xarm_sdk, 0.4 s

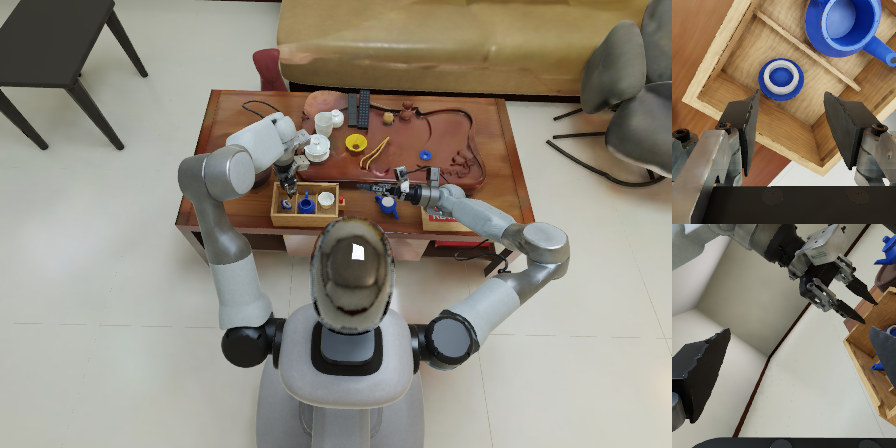R 492 -32 204, 2 99 15, 56 11 -82, 85. L 523 209 101, -3 3 -100, -81 -58 1, 41. Camera -157 22 1176, 47 1 -88, 4 -100 1
right.set_servo_cartesian([492.1, -32.4, 204.0, -79.3, -33.5, -7.4])
right.set_gripper_position(783)
left.set_servo_cartesian([523.1, 209.1, 100.5, 179.7, 2.7, -54.6])
left.set_gripper_position(379)

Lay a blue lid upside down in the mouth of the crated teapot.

right.set_servo_cartesian([492.0, -32.3, 204.0, -79.4, -33.5, -7.3])
right.set_gripper_position(784)
left.set_servo_cartesian([525.4, 217.2, 100.9, 180.1, 2.4, -52.0])
left.set_gripper_position(388)
